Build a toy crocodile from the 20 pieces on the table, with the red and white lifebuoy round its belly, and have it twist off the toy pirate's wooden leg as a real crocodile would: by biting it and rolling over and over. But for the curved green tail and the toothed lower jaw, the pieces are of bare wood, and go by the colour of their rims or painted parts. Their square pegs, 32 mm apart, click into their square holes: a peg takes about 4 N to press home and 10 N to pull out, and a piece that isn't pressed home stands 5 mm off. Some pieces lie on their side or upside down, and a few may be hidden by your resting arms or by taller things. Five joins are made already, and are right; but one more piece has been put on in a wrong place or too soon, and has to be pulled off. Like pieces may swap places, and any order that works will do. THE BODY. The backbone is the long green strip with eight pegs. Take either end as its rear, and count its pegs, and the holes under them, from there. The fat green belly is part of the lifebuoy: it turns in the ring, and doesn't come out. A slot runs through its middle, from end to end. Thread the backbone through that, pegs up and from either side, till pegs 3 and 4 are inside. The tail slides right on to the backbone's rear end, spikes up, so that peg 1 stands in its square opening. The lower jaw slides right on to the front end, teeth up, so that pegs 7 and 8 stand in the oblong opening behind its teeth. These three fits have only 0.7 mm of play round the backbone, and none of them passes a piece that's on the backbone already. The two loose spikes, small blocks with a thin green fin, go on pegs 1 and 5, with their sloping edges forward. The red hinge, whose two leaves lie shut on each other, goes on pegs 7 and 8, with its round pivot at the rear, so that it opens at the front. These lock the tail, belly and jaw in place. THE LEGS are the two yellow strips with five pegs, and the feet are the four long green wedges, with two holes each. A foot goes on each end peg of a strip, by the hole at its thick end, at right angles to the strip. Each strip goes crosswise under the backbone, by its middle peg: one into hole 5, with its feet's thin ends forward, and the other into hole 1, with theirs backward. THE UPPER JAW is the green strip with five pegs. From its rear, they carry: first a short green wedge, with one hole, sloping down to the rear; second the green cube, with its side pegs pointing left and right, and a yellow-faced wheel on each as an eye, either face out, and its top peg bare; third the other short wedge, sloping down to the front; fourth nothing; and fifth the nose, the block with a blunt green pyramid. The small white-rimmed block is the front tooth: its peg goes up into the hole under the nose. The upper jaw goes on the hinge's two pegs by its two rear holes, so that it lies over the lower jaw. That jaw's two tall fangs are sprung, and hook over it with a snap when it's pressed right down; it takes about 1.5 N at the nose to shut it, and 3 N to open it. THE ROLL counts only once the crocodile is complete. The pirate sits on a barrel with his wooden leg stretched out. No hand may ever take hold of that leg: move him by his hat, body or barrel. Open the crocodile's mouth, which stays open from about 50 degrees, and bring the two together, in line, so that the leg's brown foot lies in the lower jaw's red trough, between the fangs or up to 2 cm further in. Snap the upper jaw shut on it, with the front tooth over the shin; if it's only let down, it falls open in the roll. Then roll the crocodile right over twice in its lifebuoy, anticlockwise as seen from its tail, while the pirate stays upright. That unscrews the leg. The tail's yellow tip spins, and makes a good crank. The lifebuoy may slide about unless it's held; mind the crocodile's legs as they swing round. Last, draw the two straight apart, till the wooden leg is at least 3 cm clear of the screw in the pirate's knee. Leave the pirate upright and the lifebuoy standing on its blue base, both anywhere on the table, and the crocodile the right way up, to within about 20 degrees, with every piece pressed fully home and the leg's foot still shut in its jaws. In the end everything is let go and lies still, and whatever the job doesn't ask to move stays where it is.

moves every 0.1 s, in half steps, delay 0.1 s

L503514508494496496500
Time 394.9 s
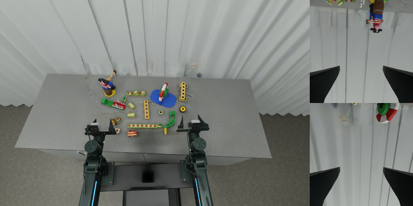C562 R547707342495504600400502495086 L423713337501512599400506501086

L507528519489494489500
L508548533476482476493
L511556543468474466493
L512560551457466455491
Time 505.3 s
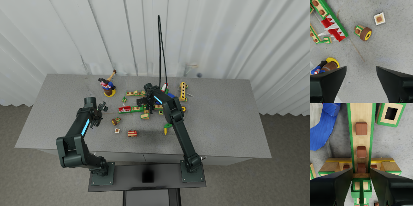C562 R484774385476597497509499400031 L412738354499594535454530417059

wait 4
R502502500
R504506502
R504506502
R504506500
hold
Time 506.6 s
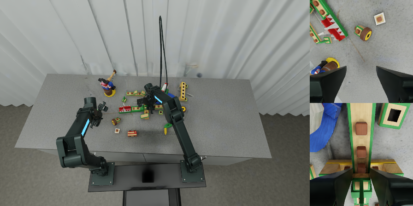C562 R484775385475597497509499400031 L412738354499594535454530417059

R500508498
R500506498
R502506498
R502504498
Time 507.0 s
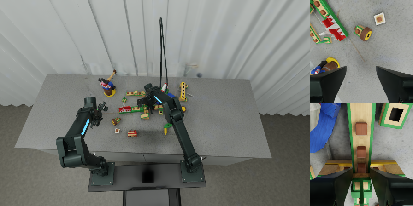C562 R484776385475597497509499400031 L412738354499594535454530417059

R502502498
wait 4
R504508498
R504514498500500496490
R506518496
R508520495498500494490
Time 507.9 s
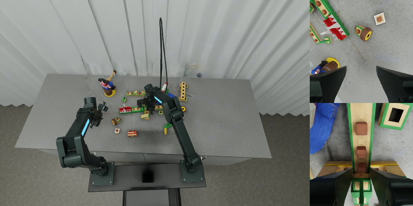C562 R484777385475597497509499400031 L412738354499594535454530417059

R508520497
R511520493498500494490
R513522491497500492490
R515524489497500490490
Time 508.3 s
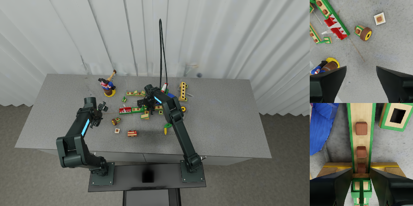C562 R484778385475597497510499400031 L412738354499594535454530417059

R517528487497500490490
R519530487497500488490
R519530487497500488490
R517528487497500490490
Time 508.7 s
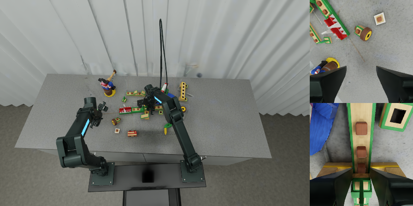C562 R484778385475597497510499400031 L412738354499594535454530417059

R517528487497500490490
R517528487497500490490
R517528487497500490490
R517528487497500490490
R517528487497500490490
R517528487497500490490
R507512492499500486490
R496496500501500484490
R500498500501500486514
R502502498501500492510
R506504498498502496507
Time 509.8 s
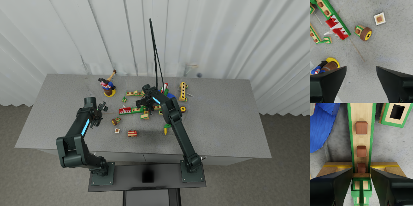C562 R483778385480598497511499401041 L412738354499594535454530417059

R506504500
R506504498
R508506499
R508506499
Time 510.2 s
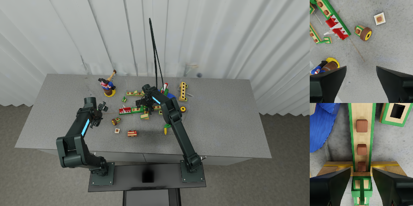C562 R483778385481598497510499401041 L412738354499594535454530417059

R506504498
hold
hold
hold
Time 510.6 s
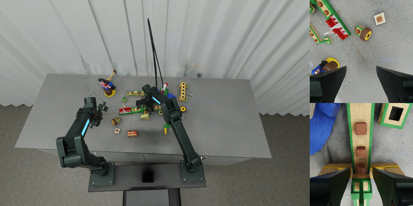C562 R484778385482598497510499400041 L412738354499594535454530417059

hold
R502490500 L520492495494506500500
R504480500 L539484491490512499500
R508458503 L576508479474534498511
R510434505 L601536469458552497511
R522410504508506501500 L609556464448566496512
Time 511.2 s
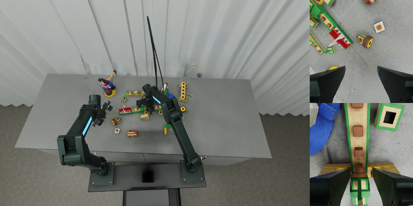C562 R486774384483598496509497400041 L425739352506597522439521424068

R532396498510510499500 L601558463446570494507
R557400486512518499500 L593560465446572492510
R576412477512522499500 L591562463444572492507
R596428471514528497500 L587574460444570492508
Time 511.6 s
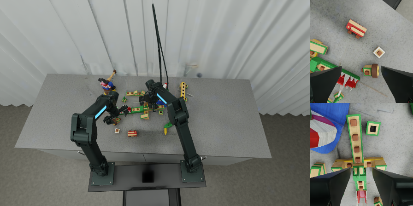C562 R494758382484599501502501400041 L441749349512599490414505450079

R604436474518530497500 L581582460444570492505
R608444472520532497500 L557586456452556493500
R610448472522532498500 L536584452462542495500
R612450470522532498500 L513560459476522498500
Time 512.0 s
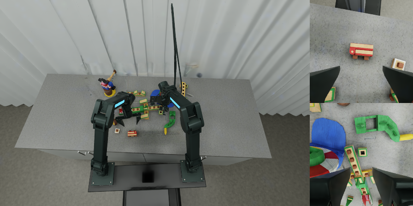C562 R514747374488599512483510402041 L455765344506591458401500487085

R614450470522532498500 L504536468488508499500
R614456470520530497500 L499514482
R615460468518528497500 L499506484
R611474468516522497500 L499500486
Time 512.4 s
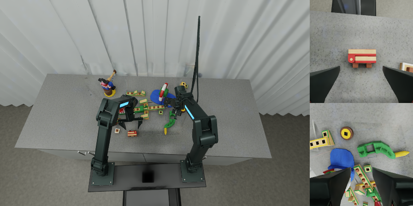C562 R540739365495597525461521410041 L456772341504588453400501493085

R604486470516516497500 L499500486494500500500
R572498481512508499500 L499500486494500500500
R543500493510502501500 L499498486494500502500
R514498505508498503500 L499498488
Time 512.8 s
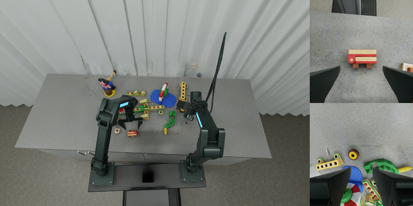C562 R556740359499596529453525416041 L456772340504588453400501493085

R501492508508498503500 L499500492
R495490510508496503500 L498500496
R495490508506496502500
R495490508506498502500
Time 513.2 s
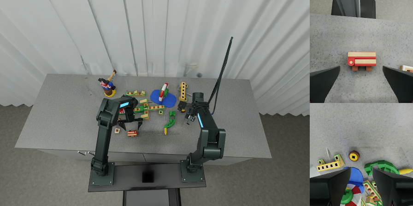C562 R557740359499595530453526416041 L456772339503587451400500494085

R495490508
R497492508
R498496504
R498496502
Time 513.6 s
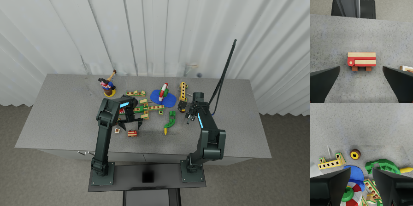C562 R556739360498595532453527416041 L456772339503587451400500494085

hold
hold
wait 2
L500510494
L501520488
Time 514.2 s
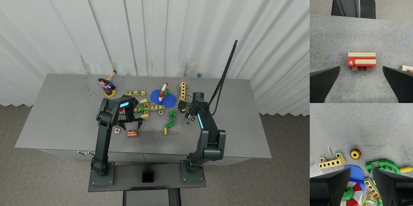C562 R556739360498595532453528416041 L456772339503587451400500494085

L501528484
L503528486
L503524490
L503518492
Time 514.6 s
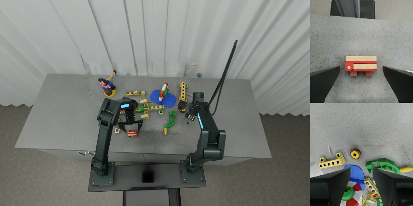C562 R556739360498595532453528416041 L455776336503587450400500494085

L504516494
L504516494
L505516492
L503512492
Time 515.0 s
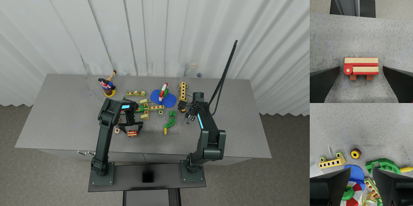C562 R556739360498595532453528416041 L455779335503587451400500494085

L502510496
L502508498
L502506498500500498462
L502502498500500498462
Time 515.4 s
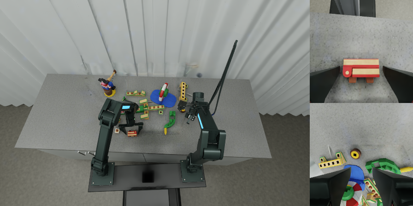C562 R556739360498595532453528416041 L456780334503587451400500494072

L502502498500500498475
L502502498500500500485
L502502498500500500485
L502502500500500498485
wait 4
L502490500
L502480500
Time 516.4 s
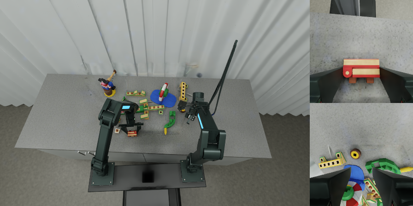C562 R556739360498595532453528416041 L456780334503587451400500494063

L512460503517516485490
L517444509534534472490
L533454520551550458490
L542474527560558450490
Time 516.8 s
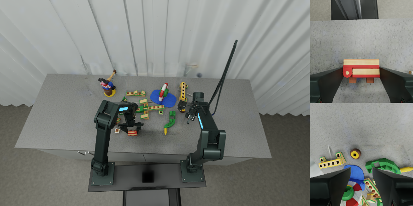C562 R556739360498595532453528416041 L459773334511593465402516511063

L542488529564560449490
L544490533564560447490
L546490535566560447490
L546488535566560447490
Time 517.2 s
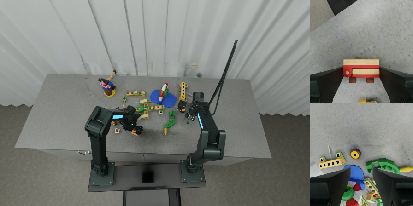C562 R556739360498595532453528416041 L464772335531594488418533547063

L548486536568562445490
L550484536570562443490
L552486534570562443490
L554486532570562443490
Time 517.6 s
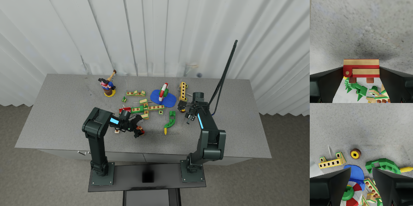C562 R556739360498595532453528416041 L472773339561579504453531583063

L552494530568560447490
L550502526566556449490
L533512520545534467490
L515514515525516482490
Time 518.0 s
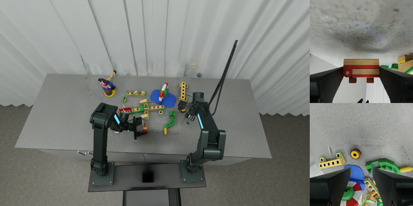C562 R556739360498595532453528416041 L481776343585553503493505600063

L505506512511506493490
L503498508506502496490
L504492506
L502492504
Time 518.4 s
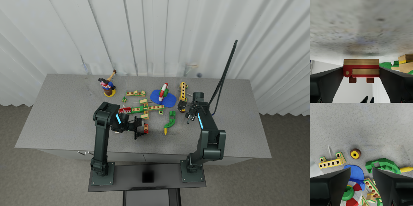C562 R556739360498595532453528416041 L481778344586551504495501600063

L502494504
L502494504
L502494504
L502494504
L502496504
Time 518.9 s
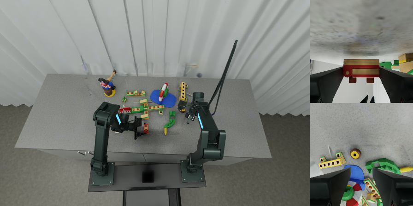C562 R556739360498595532453528416041 L481777344586550504495501600063

hold
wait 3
L498506500
L498512502500502498490
L498512500
